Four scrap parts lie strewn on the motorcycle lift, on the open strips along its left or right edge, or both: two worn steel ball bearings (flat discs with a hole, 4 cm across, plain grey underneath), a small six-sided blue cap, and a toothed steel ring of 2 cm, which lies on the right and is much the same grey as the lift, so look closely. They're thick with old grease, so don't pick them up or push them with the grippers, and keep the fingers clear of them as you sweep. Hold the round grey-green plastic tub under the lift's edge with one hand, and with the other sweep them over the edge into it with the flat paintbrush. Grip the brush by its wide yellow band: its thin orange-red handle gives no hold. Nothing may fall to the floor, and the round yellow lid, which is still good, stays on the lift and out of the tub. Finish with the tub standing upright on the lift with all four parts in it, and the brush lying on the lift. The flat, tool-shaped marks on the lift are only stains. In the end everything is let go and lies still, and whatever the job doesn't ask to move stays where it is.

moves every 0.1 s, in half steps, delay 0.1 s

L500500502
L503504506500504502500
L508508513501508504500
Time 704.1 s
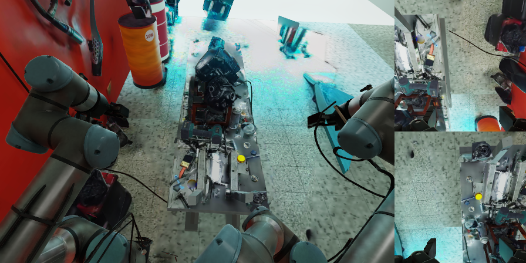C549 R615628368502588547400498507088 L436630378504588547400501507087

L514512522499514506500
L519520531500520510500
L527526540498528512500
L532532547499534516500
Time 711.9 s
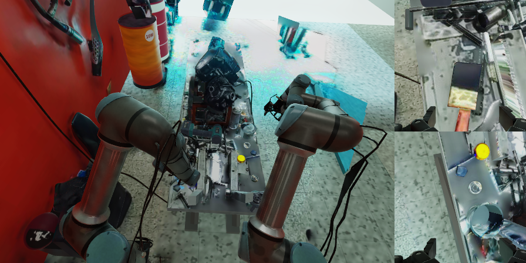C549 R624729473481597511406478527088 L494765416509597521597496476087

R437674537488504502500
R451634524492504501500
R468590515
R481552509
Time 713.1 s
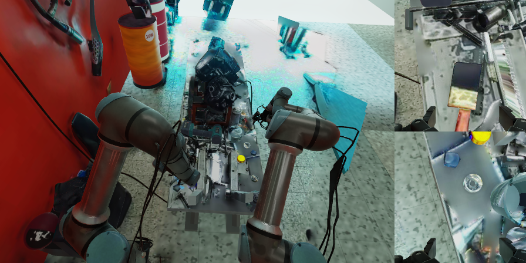C549 R615754479480598507407479530088 L494765416509597521597496476087

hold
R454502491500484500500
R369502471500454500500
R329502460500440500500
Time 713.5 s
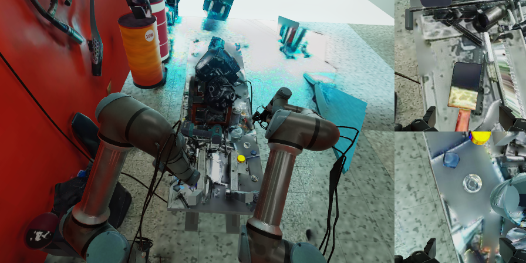C549 R613754478480598506406479528088 L494765416509597521597496476087

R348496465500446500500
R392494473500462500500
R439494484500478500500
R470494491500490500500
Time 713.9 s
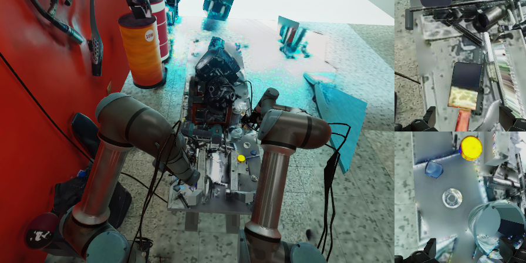C549 R594755474479598501402479507088 L494765416509597521597496476087

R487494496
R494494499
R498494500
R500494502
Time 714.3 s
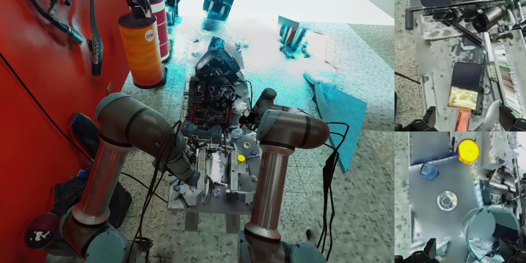C549 R593755473479598500402479505088 L494765416509597521597496476087

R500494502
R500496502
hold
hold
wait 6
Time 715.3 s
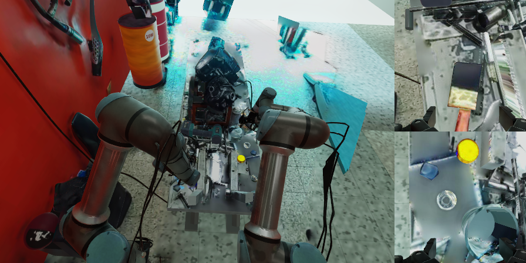C549 R593754474479598501402479505088 L494765416509597521597496476087

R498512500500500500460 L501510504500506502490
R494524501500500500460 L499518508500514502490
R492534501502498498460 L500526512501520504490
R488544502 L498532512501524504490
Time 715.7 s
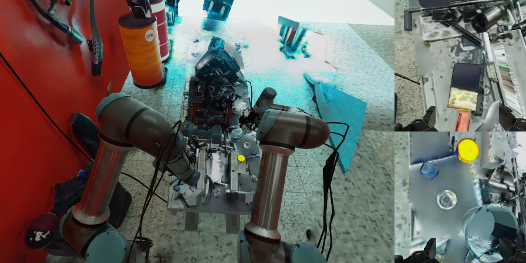C549 R592755474479598501402479504073 L494766416509597521596497473078

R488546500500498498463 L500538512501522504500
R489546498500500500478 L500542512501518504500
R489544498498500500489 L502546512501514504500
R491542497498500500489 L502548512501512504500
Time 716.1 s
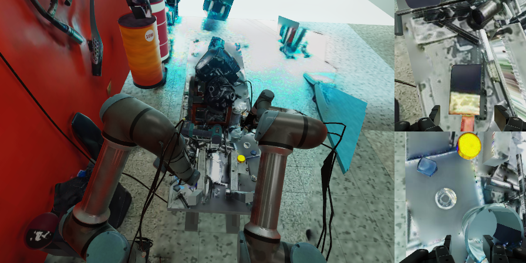C549 R591759475480598502402480504038 L494770418509597520594499465077

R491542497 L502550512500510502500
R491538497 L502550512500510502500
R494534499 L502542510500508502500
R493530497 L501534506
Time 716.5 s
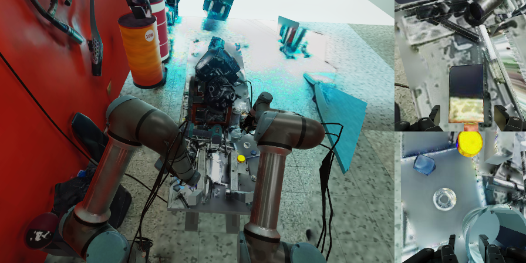C549 R590763474480598501402480504036 L494775420509598520592500461077

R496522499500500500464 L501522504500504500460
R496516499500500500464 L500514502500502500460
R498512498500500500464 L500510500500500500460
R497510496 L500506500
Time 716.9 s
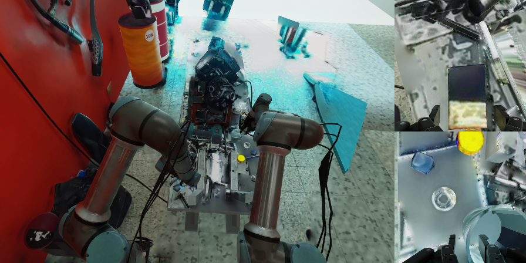C549 R590765475480598501402480504022 L494778420509598520591500459063

R497510496500500500478 L500504500500500500460
R497510496498500500492 L500504498500500500460
R497508496498500500492 L500504498500500500460
R497508494498500500492 L500504498500500500460
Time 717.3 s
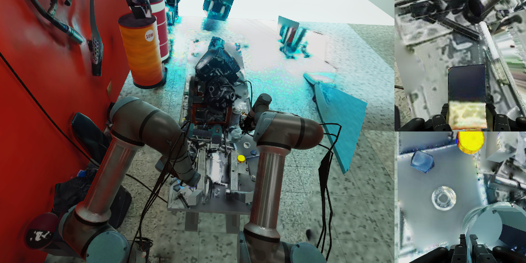C549 R590765475480598502402480504008 L494778420509597520591500460053

R497508494 L500504498
R499508494 L500504498
R499508494 L499504496
R499508494 L499504496
R497480494 L504476499498496498490
R497454494 L510450500495492497490
R497428494 L528422508490478489490
R500404498 L547404514485466484490
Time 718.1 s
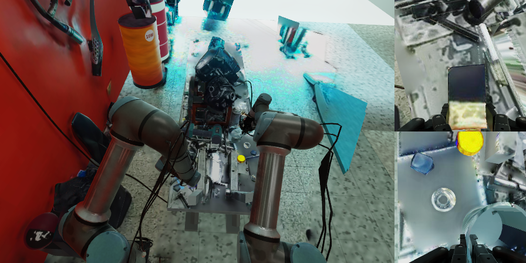C549 R590763474480598501402480504008 L495775420510598520592498462053

R520394497500510500492 L560394520480456479490
R542390495500518500492 L571388525478450475490
R580388491500530500492 L575386526475446474490
R614386489500536500492 L577386526475444472490
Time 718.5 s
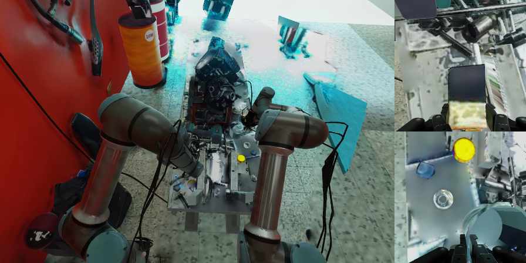C549 R592752474480598502402480507008 L501764422515598515597489477053

R637386485500530500492 L579384525475442472490
R611412487500522500492 L560412520482456479490
R619412486500514500492 L560410520482456479490
R625410485500508502492 L562410522480456477490
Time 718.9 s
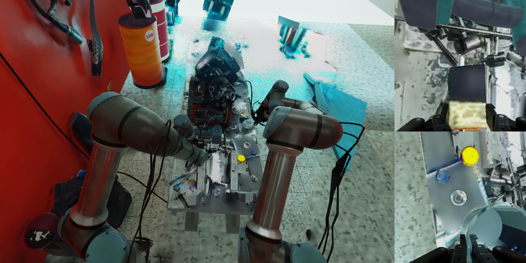C549 R607738473480598504404480520008 L511750426523597509597476503053

R640402487 L569400525480452475490
R654392486 L573394526477448473490
R620416488 L558416521482458479490
R624412487 L560414520480458479490
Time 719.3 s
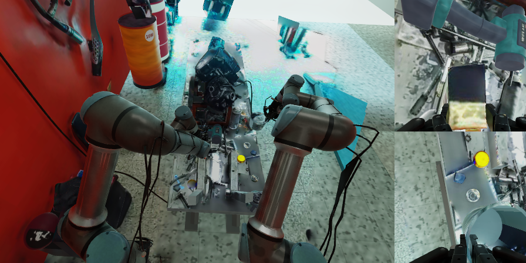C549 R622728471480598505404479521008 L518740428530595507593469521053

R628410487 L562410522480456477490
R642400486 L569400523478450475490
R614420489 L554420519483460481490
R582442492 L539442514488472486490
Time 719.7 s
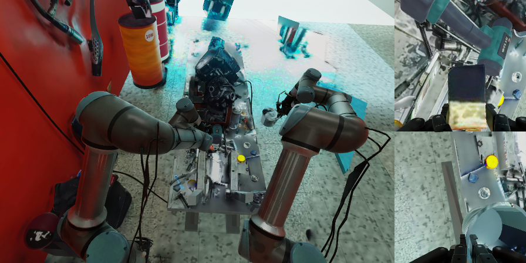C549 R639716470480598505405479521008 L526729431539592505582463543053

R548466494 L522466509493484493490
R524480496 L513480504497492496490
R512490498 L506490501
R506494499 L504494499
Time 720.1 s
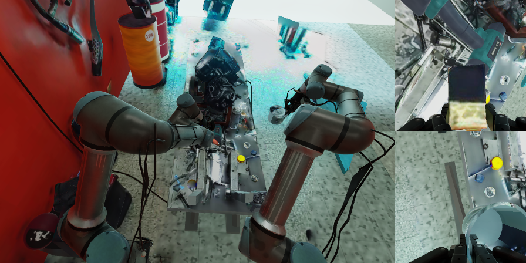C549 R644713469479598505405479521008 L529725432541591506578462550053

R504494499 L504496499
R502496500 L502496500
R502496500
R502496500
R502496500
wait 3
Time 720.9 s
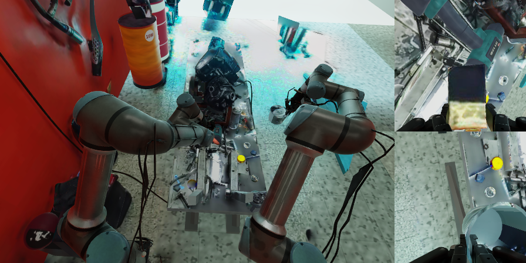C549 R645712469480598505405479521008 L529724432542591506577461550053

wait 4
R507556507
R520678513498500502492
R528800512496500503492
R523782506494500503492
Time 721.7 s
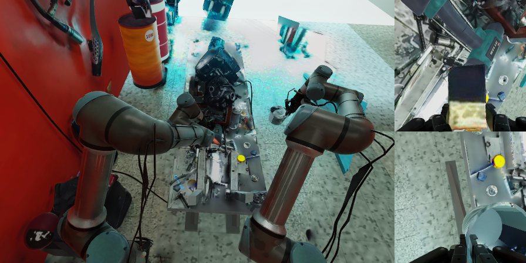C549 R646718470480598505405479521008 L529724432542591506577461550053

R514718500
R509690492
R505628491
R503590491
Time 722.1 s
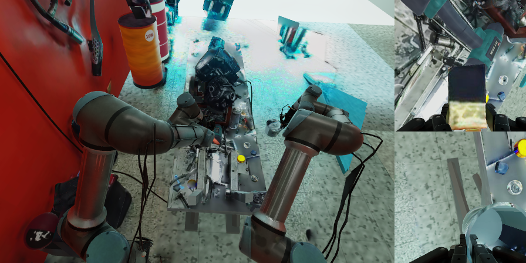C549 R649749471479598504405479522008 L529724432542591506577461550053

R499556492
R499534494
R497520496
R497514496
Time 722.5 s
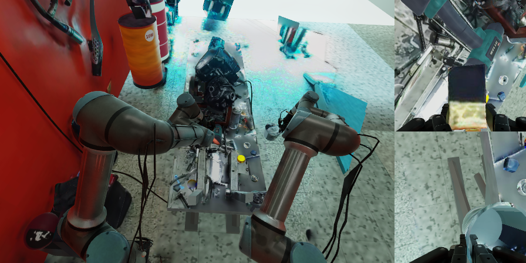C549 R649755470479598504405479522008 L529724432542591506577461550053

R497512496
R497510496
R497510496
R497510496
R497508496
R500506498
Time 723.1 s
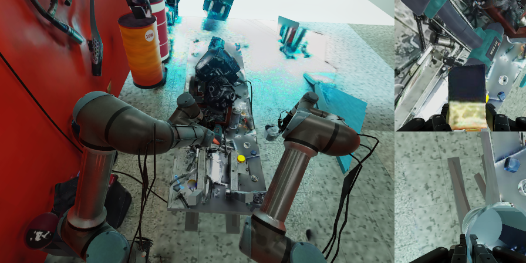C549 R649756470479598503405478522008 L529724432542591506577461550053

hold
hold
hold
hold
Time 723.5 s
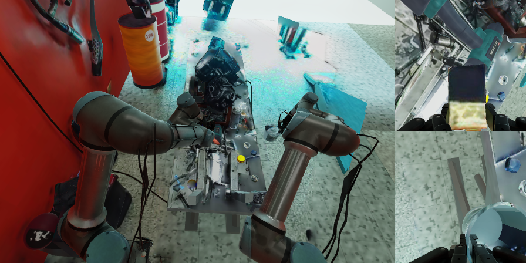C549 R649757470479598503405478522008 L529724432542591506577461550053

hold
R503552506
R506668509
R503784506
R503760504
R497754494
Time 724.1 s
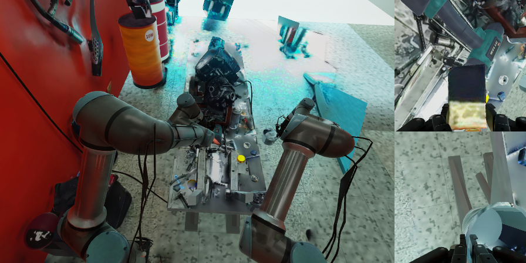C549 R649778471478598503405478522008 L529724432542591506577461550053

R497672492
R497610492
R497560494
R498530498
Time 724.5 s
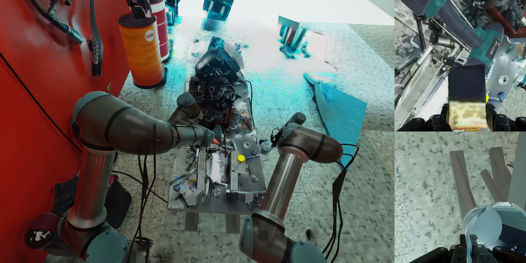C549 R649797470478598503405478522008 L529724432542591506577461550053

R500514500
R500506500
hold
hold
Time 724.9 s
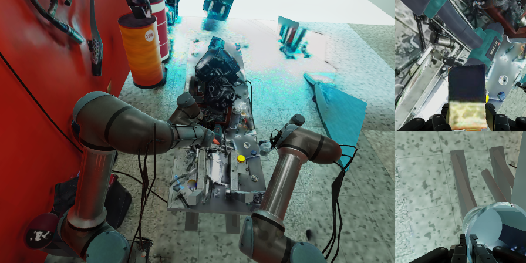C549 R649799470479598503405478522008 L529724432542591506577461550053

hold
L502502502
L510502509500496498490
L521506517497490496490
L537508528497482494490
L553510538495474493490
L571514547494468491490
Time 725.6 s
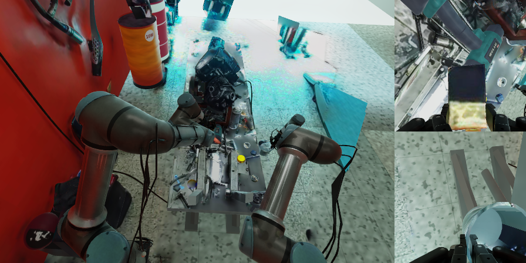C549 R649799470479598503405478522008 L532725434543590507574461554053

L584518555494460489490
L595522561491454485490
L606528565491448483490
L617530568488444480490
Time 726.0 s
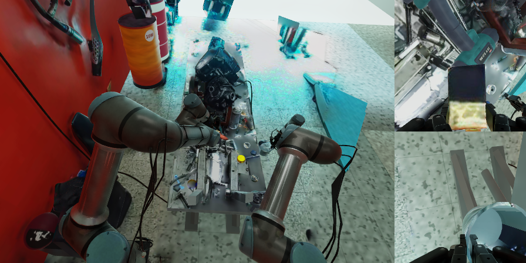C549 R649799470479598503405478522008 L542727441545588512562459567053

L625534570486440476490
L633538569484438474490
L639540566483436470490
L640542560481436469490
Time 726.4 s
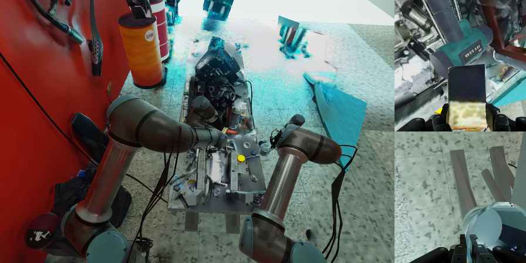C549 R649799470479598503405478522008 L555731449549585518542458581053

L641544556480436465490
L640546548478438463490
L637546542475438462490
L633546535475440460490
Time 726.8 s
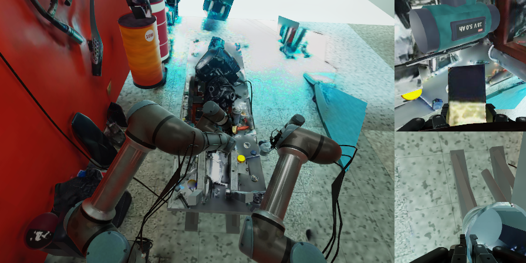C549 R649799470479598503405478522008 L571736456555580525513462591053

L628546527473444460490
L621544520473448460490
L612542516473452462490
L601540510476456464490
